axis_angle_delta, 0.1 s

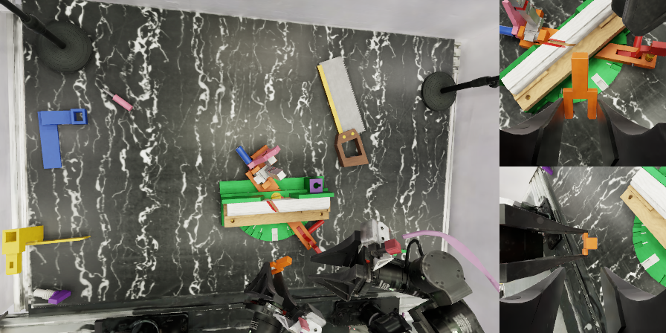R 229 -52 209, 12 92 -36, 64 -35 -68, 37. L 199 20 154, 74 -46 -48, -59 -79 -15, 31. Camera 458 179 723, -6 -18 -98, 2 -98 18

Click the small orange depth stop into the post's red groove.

right position: 0.1 -0.1 -0.1; rotation: -0.36 -0.17 -0.92 0.5; gripper: 3.6
left position: 0.2 -0.6 1.8; rotation: -0.77 -0.64 0.08 4.6; gripper: 0.0
